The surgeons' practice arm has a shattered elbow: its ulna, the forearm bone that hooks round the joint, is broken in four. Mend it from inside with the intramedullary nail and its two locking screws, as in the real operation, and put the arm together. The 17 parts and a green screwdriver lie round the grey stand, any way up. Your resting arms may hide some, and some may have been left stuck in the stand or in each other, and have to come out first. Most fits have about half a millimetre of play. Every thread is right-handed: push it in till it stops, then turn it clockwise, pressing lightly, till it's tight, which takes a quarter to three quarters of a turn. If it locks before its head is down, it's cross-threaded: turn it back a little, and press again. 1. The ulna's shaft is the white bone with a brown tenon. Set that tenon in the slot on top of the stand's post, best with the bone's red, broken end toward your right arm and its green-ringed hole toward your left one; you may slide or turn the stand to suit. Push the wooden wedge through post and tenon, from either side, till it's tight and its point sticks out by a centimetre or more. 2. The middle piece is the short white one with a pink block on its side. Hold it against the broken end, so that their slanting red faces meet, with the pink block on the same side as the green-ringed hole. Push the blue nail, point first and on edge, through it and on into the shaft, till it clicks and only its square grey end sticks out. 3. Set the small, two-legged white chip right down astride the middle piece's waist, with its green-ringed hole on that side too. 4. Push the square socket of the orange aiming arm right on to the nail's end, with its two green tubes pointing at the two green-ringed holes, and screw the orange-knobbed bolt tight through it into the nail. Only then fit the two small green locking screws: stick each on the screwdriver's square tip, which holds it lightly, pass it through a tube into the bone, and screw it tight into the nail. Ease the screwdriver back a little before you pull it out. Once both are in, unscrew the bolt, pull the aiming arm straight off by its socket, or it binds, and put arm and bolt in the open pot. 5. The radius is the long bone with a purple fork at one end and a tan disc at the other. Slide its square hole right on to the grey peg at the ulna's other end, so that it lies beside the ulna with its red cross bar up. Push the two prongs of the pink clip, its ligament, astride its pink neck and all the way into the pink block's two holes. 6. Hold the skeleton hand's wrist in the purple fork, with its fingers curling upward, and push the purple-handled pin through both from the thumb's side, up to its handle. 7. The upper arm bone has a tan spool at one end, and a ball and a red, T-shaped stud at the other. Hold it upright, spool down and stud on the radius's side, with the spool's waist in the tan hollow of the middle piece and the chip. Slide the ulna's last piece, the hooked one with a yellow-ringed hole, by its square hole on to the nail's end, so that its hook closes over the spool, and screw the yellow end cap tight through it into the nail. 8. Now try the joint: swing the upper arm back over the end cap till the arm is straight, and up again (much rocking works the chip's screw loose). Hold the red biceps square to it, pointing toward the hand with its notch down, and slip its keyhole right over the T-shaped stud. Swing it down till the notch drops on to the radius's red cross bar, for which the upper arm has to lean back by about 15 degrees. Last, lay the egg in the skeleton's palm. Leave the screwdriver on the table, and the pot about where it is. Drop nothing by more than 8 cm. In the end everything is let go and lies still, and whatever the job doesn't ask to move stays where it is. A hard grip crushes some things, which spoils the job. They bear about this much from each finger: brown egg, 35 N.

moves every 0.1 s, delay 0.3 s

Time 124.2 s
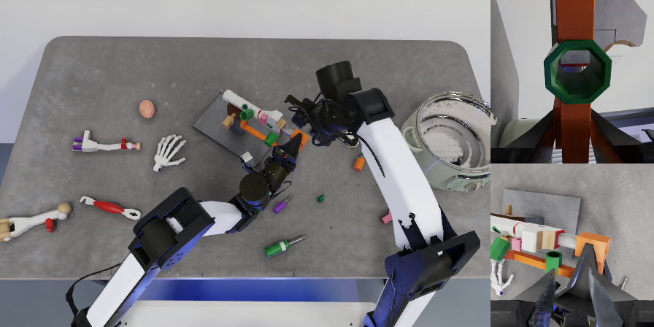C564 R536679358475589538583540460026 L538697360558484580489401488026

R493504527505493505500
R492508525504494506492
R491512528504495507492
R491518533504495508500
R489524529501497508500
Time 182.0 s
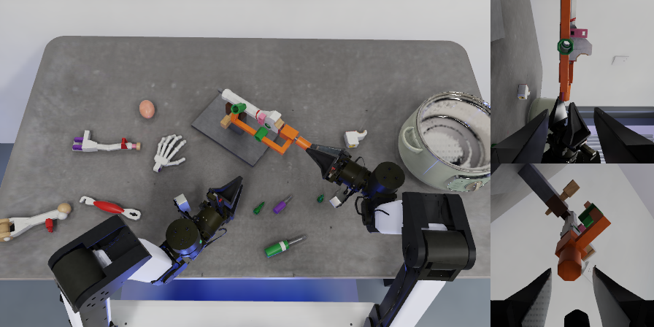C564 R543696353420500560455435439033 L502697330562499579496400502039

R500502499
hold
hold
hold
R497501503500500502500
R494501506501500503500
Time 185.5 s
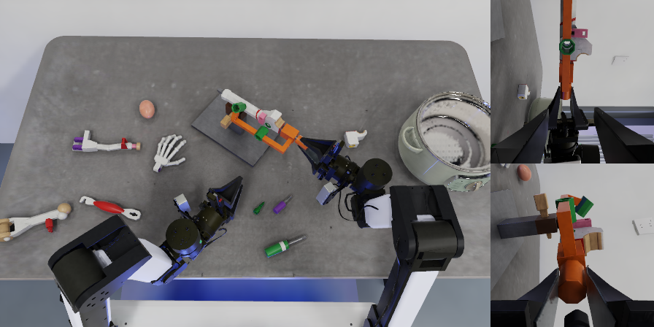C564 R538696358421497562514402513020 L502697330562499579496400502039

R500502501
R500502501
R500502501
R500502501
R500502501
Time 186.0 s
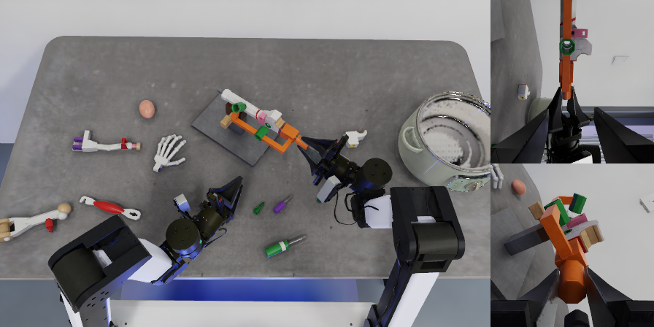C564 R538696358422498562526408530020 L502697330562499579496400502039

hold
hold
hold
R500501501482500513490
R499501501465500526490
R499500501454499534490
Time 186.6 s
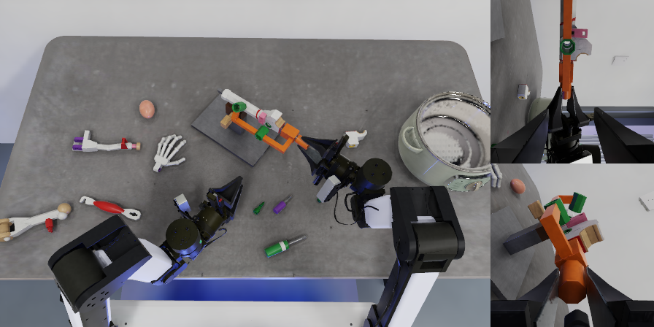C564 R538696358422498563527408530020 L502697330562499579496400502039

R499501501450499536490
R499501501450498537490
R499502501450498537490
R499502501450498537490
R499502500449498537490
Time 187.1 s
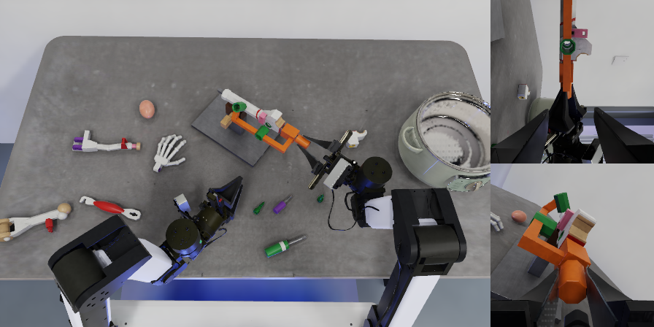C564 R538696359423500564557454568020 L502697330562499579496400502039

R498502500449497537490
R498502500450497537490
R498502500451497537490
R498502499451497537490
R498502499468498523490
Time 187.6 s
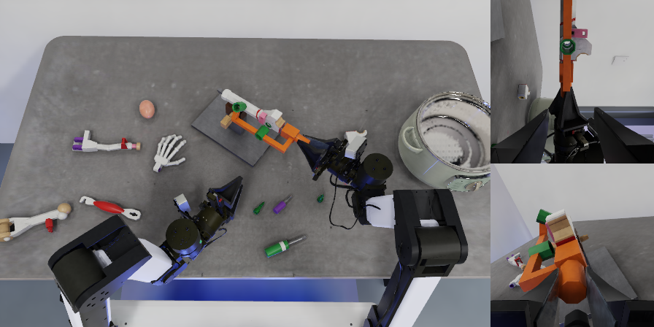C564 R539696360422502562556546569020 L502697330562499579496400502039

R498502498485498510490
R498502498496498502490
R498502499
R498501498
R498501498
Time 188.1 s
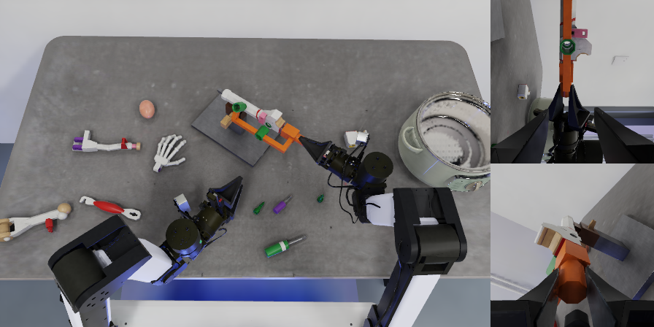C564 R538697360421502561528590534020 L502697330562499579496400502039

R498502498
R498501499
R498501499
R499501499
R499501499
R499501499
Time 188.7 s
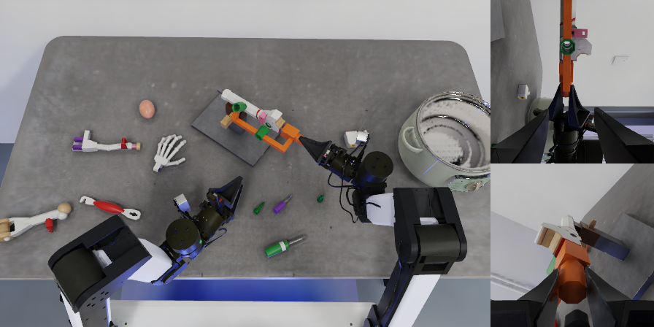C564 R538697360421502561528590534020 L502697330562499579496400502039

R499501499
R499501500481499514490
R499501501463499527490
R499501501469500522490
R499501500484500511490
R499501500495500504490
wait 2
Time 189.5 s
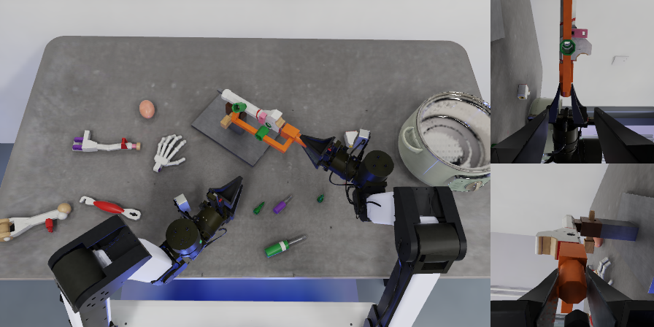C564 R538697360420502559507600506020 L502697330562499579496400502039

R499501500486500509490
R499501501474500518490
R499501501479500515490
R499502500489500508490
R499502500495500503490
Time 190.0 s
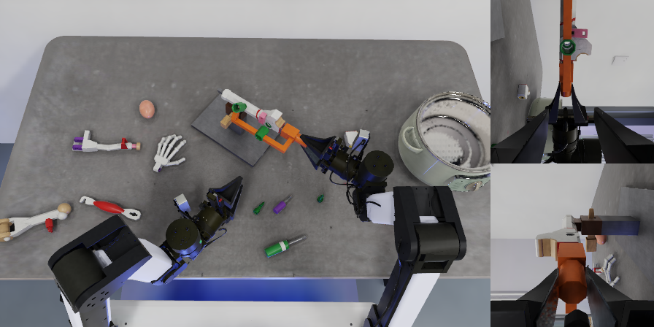C564 R538697360419502559499600496021 L502697330562499579496400502039

R500501500497500502490
R500502500
R499501500
R500501500486500510490
R500501500474500519490
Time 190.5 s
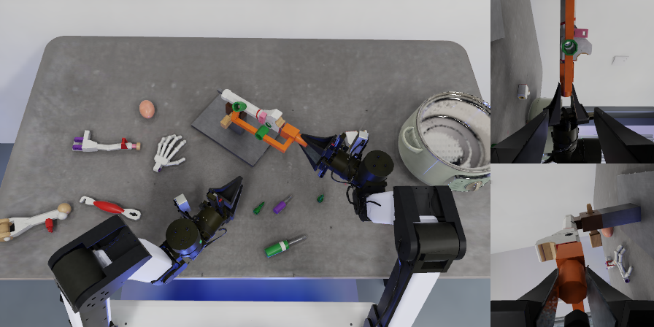C564 R538698360419501559490598484021 L502697330562499579496400502039

R500501500478500516490
R500501500488500509490
R500501500494500504490
R500501501496500502490
R500501501496500502490
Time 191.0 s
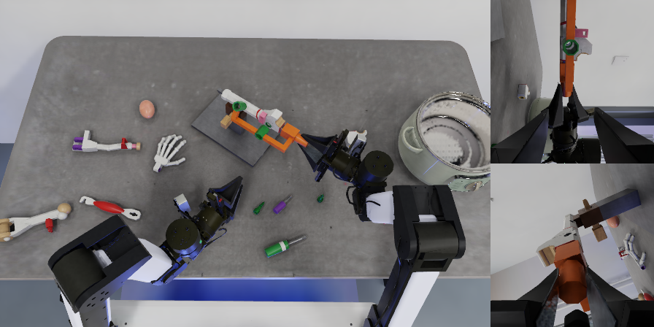C564 R538698360419501559476591466021 L502697330562499579496400502039

R500501500500500499490
R500500500504500497490
R500500500503500497490
hold
hold
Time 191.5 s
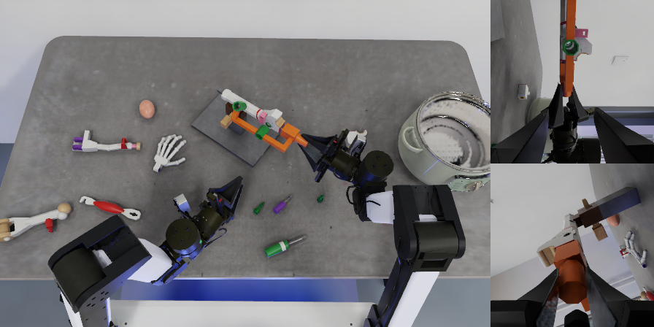C564 R538698360419501558476591465021 L502697330562499579496400502039

hold
hold
R500501500500500500514
R500501500500500500514
R500500500500500500512
R502495500
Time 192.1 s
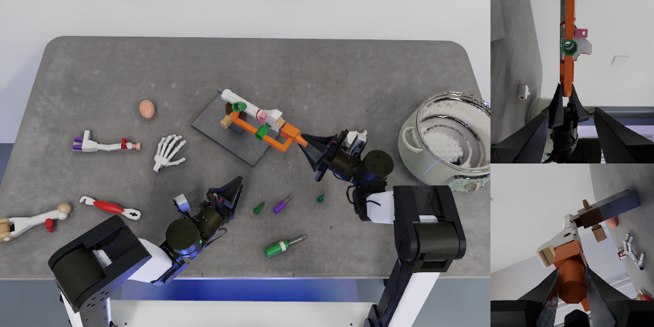C564 R538698360419502558478592467021 L502697330562499579496400502039

R502495501503501501500
R502495501503501501500
R502496500
R505498498
R509499495
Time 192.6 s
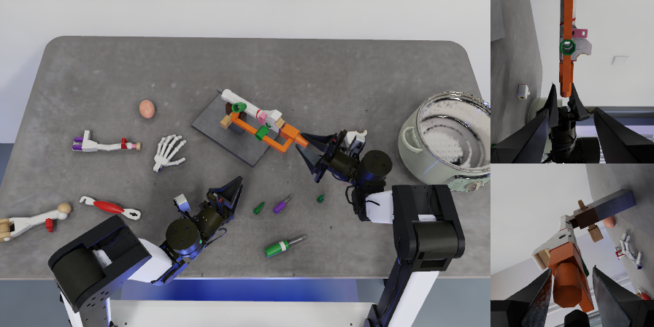C564 R538699360419502558478591466033 L502697330562499579496400502039

R514499490500500499500
R518499486499500498500
R517500485498501494500
R513502484496501492500
R509505481495501489500
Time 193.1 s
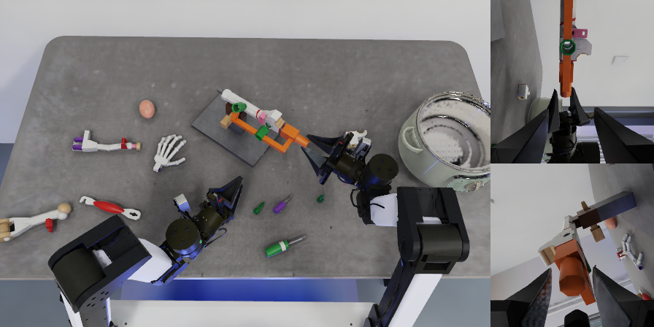C564 R542698358420502560477591466033 L502697330562499579496400502039

R508509478493501487500
R507511472492500485500
R506514468492499485500
R504517463490497485500
R503519461489496486500
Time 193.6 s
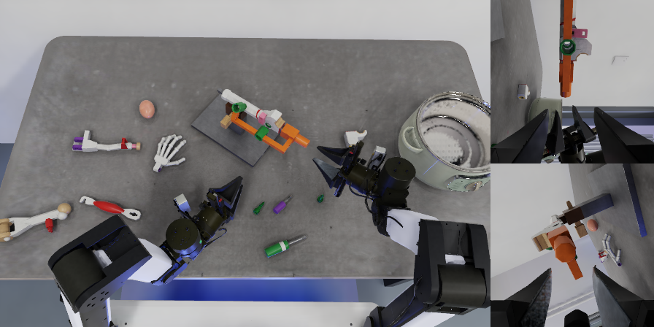C564 R547698349422518560490591461033 L502697330562499579496400502039

R498526463482495489500
R493533466476494491500
R487536468467493493500
R484535470463492493500
R483533464460491493500
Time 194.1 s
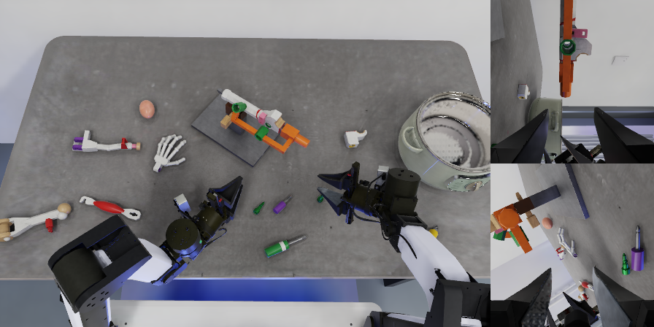C564 R548705332425544550510582443033 L502697330562499579496400502039

R485528459459491492500
R488519457461491491500
R491512457464490491500
R495506464472492493500
R497502472479494494500
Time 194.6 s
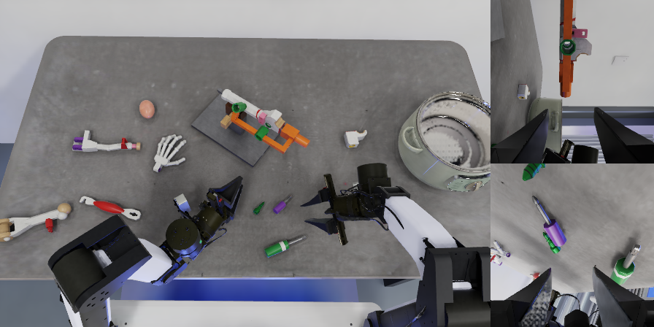C564 R540719317427568505527535410033 L502697330562499579496400502039

R499499485489497496500
R500499493495499498500
R501499497
R501499498
R501499498
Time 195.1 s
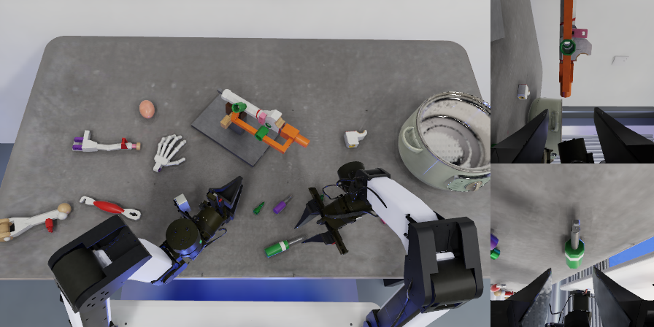C564 R538721306433570475537502407033 L502697330562499579496400502039

R501499498
hold
hold
hold
hold
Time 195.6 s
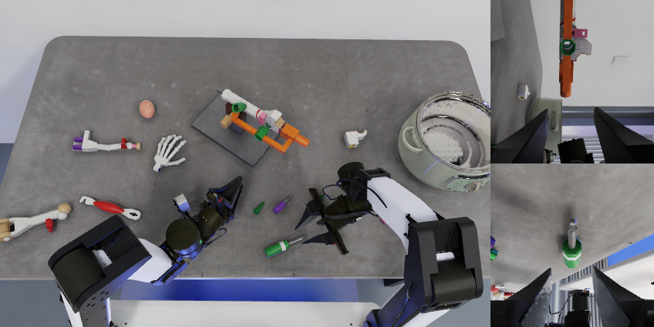C564 R538721305434570474537501407033 L502697330562499579496400502039

R497504499
R493508498
R487514495
R486516494
R486515496
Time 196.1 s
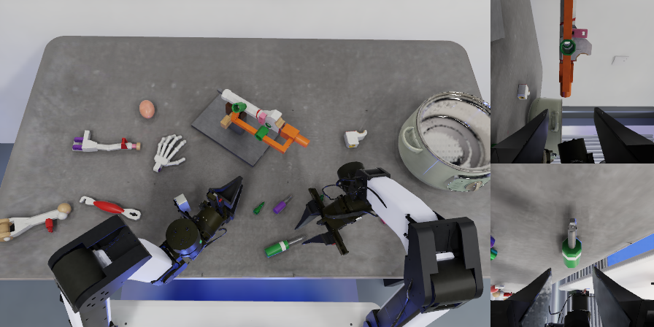C564 R537721305434570474538501407033 L502697330562499579496400502039

R491509498
R492507498
R492507497
R492507496
R493506497
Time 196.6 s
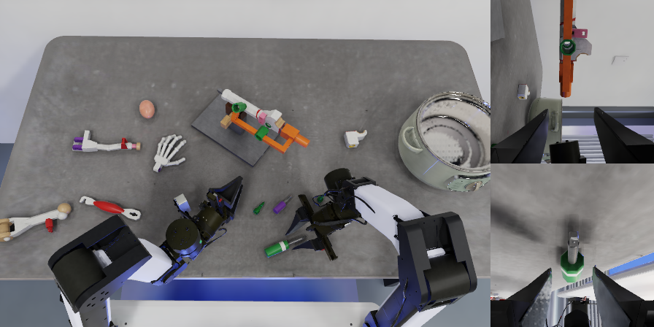C564 R533727303435571474538501408033 L502697330562499579496400502039

R493506497
R495504498
R496504498
R495504497500500501500
R496503497500499501467
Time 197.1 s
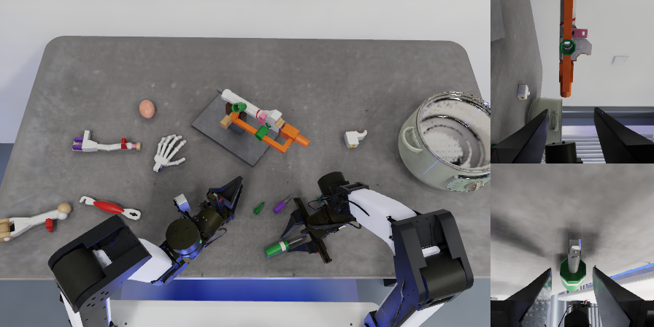C564 R530730302435571474538501408033 L502697330562499579496400502039

R497502498499500501467
R498501499499500501479
R499501499500500501479
R500501499500500500479
hold
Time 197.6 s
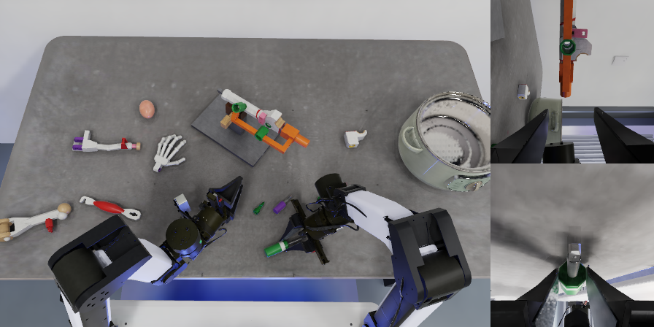C564 R529731301434571473538501408022 L502697330562499579496400502039

hold
hold
hold
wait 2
R500496500 L503498498502502503500
R500492501 L505497496505505506500
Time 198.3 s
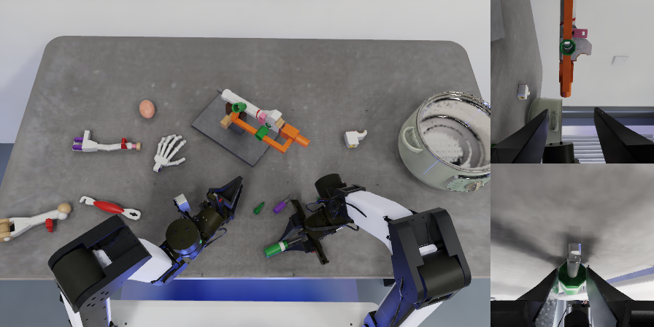C564 R528731301434570474538501408022 L502697330562499579496400502039

R499479506 L511494490511511512500
R498468511500501501490 L515493486515515516500
R498456518500503501490 L517491480520518519500
R499450523499504500490 L518491477523520520500
R501443524499504500490 L516490474526521519500
R503441521499504499490 L514491473527522518500
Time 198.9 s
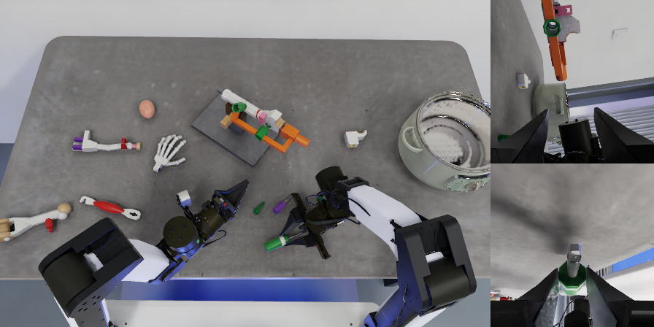C564 R528723304435571474538502408022 L505694327572498569509401487039

R505442514498505499490 L511491473526520515500
R506444509498505499490 L508492473525519513500
R505457504498504500490 L505494480520514509500
R504468501 L503496485515510506500
R502483499 L502498493508505503500
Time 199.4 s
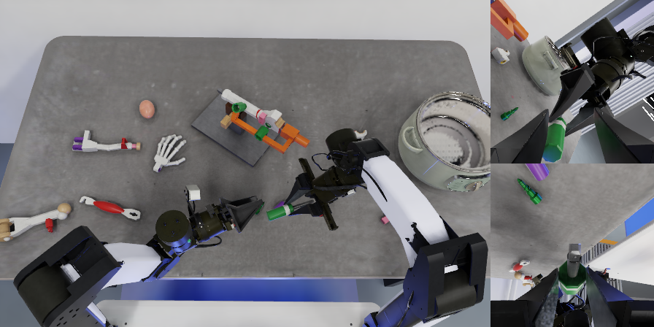C564 R529698315434572480532503405022 L511689316591497541522418446039

R501492499 L501499497503502501500
R500496500
R500496501
R500496501
R500496501
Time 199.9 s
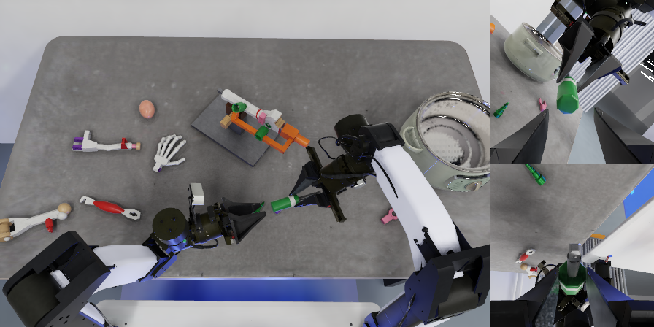C564 R530688316434573480530501405022 L512687311595497530520430432039

R500497501
R499498500
hold
hold
hold
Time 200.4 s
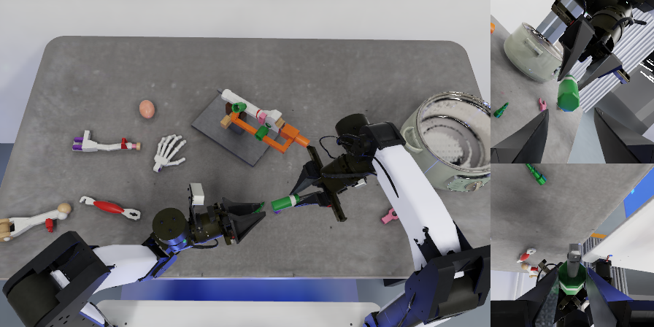C564 R530688316434572480530501404022 L512687311595498530520430432039

L505499501
L509499503
L514501504500501501500
L515502505
L514502504
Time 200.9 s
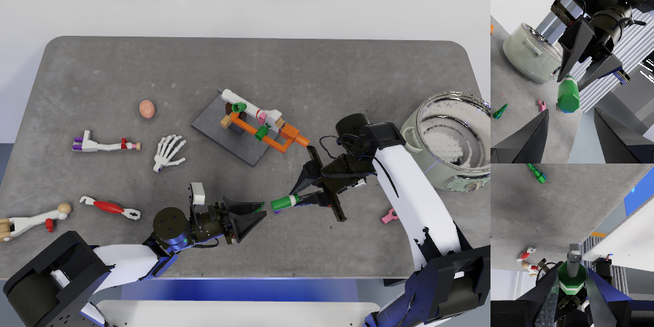C564 R530688316434572480530501404022 L513687311595497530519430431039

L509502503
L507502503
L507501503
L508501503
L508501502
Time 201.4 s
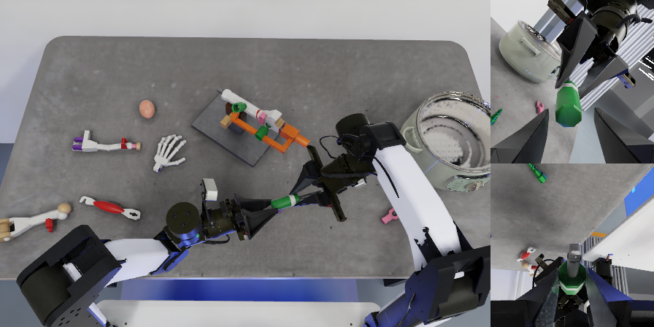C564 R530687316433572480530501404022 L519687313596498529519430431039

L506502501
L505502501
L505501502
L504501502499499501461
L502502501499499501461
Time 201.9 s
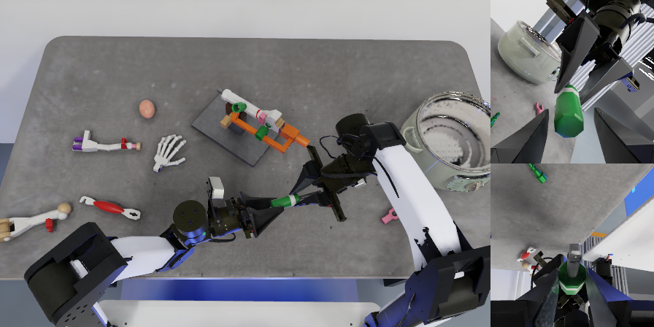C564 R530687316433572480530501404022 L522687314596498529519430431039

L501502500499500501475
L501501499500500500479
L501501499500500500479
L501500499500500500479
hold
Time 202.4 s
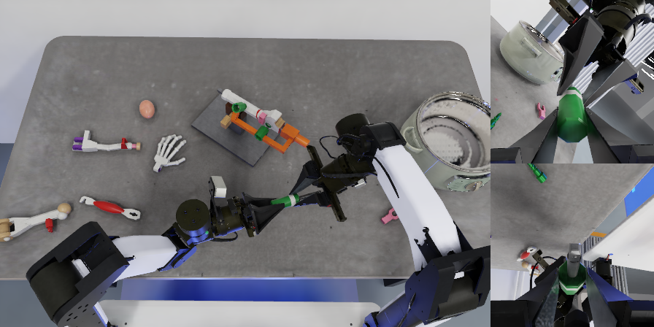C564 R530687316433572480530501405022 L523687315596499530520430432022

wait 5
R500499500500500500514
R500499500500500500514
R500499500500500500512
L498500502
L498500502
L499499502
hold
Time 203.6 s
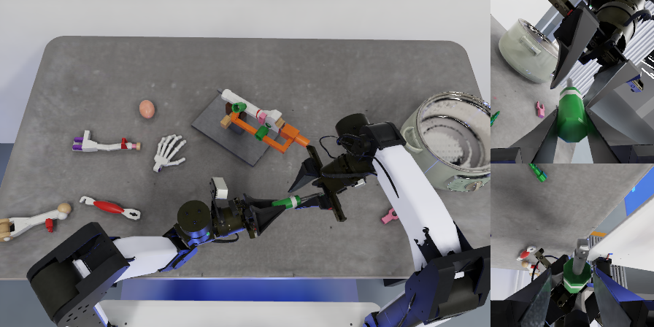C564 R530687316433572480530502405034 L523687314596499529520430432022

R504498501
R507495502
R512490503501499499500 L491499499
R515486503503497499500 L482499497
R513489501508489500500 L467498491
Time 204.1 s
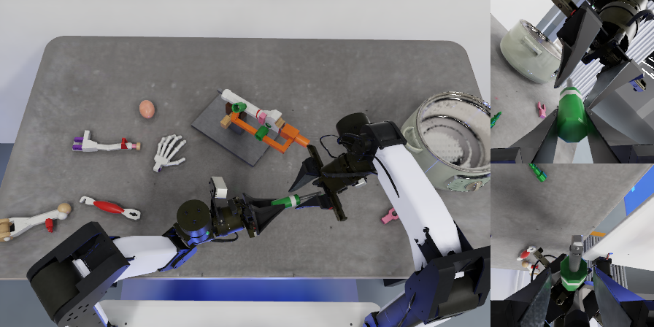C564 R530687316433572480529501404034 L523688314596499530521430432022

R509494498513482500500 L457496487
R504501496518474500500 L459486482
R501504495522469501500 L464478480
R499506494524465501500 L472469476
R499506495525464502500 L477467474498501502490
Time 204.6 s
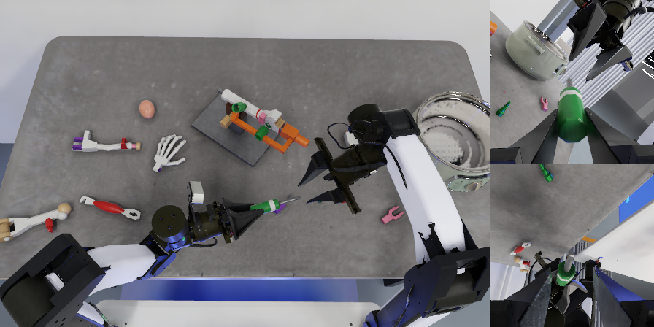C564 R535682317436574480542512410034 L510686311595499530521430432022

R500506496524463502500 L478470472497500503490
R500506496524462503500 L477476471496500503490
R499506496523462503500 L482485477497500503490
R499505496522462503500 L487492483497500502490
R499505497522461503500 L494499492498500502490
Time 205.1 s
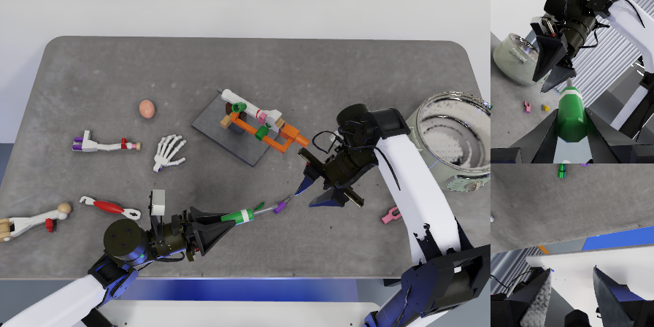C564 R535684315446581476579538452034 L496669299596496529518431430022

R499505498521461503500 L497499497
R499505499520461503500
R498506500519460503500 L499498500
R496510504519460504500 L500498501
R493514507518459504500 L500497501
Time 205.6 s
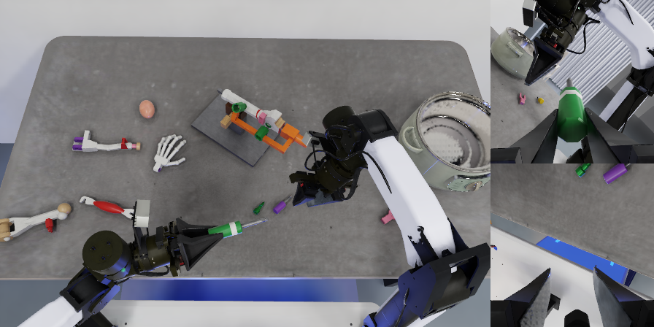C564 R534686314458587475587547517034 L492666293596499529519430432022

R490518512518459504500 L500498500
R487520514517459504500 L499499500
R486521515516459504500
R485521515516459504500
R485521514515458504500
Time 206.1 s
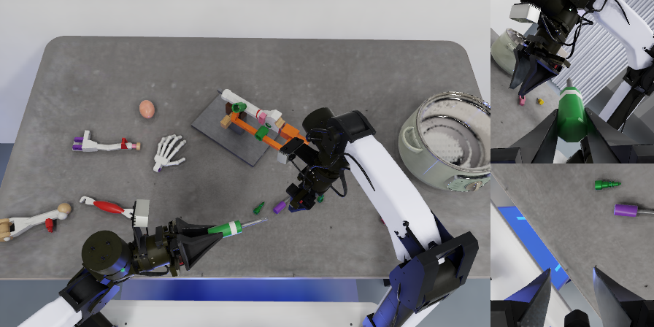C564 R531692316469592476556538574034 L492665293596498529519430431022

R484521514514458504500
R484522513513458504500
R483523512513458504500
R482522511512458504500
R482523510511458503500
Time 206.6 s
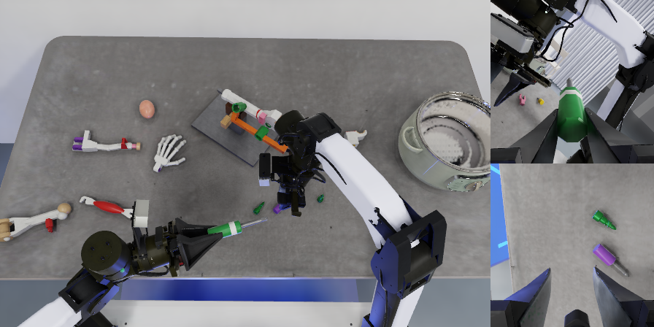C564 R524702322480596480498520598034 L492665293596498529520430431022

R483522509510459502500
R483521508509461502500
R486515506507470502500
R490511504504478502500
R495506502502488501500
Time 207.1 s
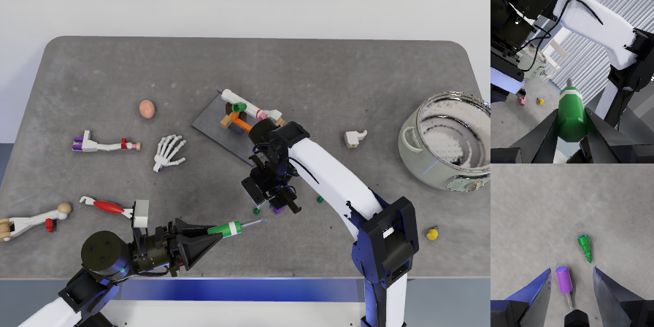C564 R516713326488598485439504579034 L492665293596498529520430431022

R497503501500495501500
R498501499
R498501499
R499502498
R499501498
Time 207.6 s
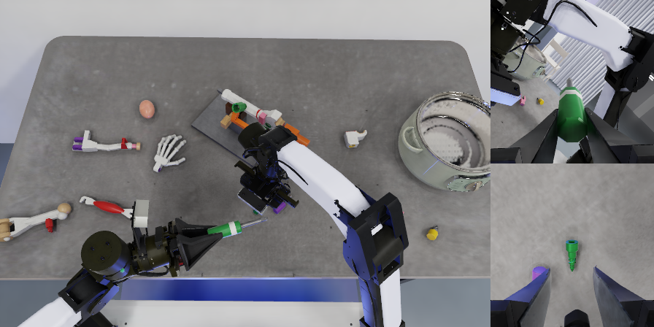C564 R514716327490599488422500563034 L492665293596498529520430431022

R499501499
R499501499
hold
hold
hold
R500506499
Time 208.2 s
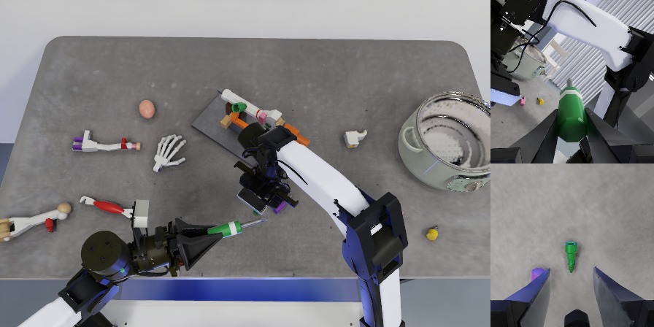C564 R513717327490599488422500562034 L492665293596498529520430431022

R499511499
R498518498
R497520498
R496520497
R496512499
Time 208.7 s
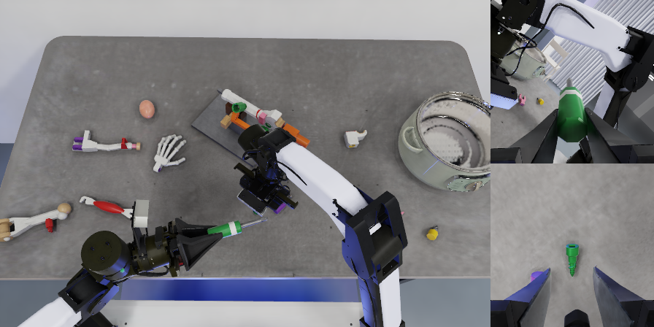C564 R513719326490599487422500562034 L492665293596498529520430431022

R497510499
R498509499
R498510498
R497509498
R497509498
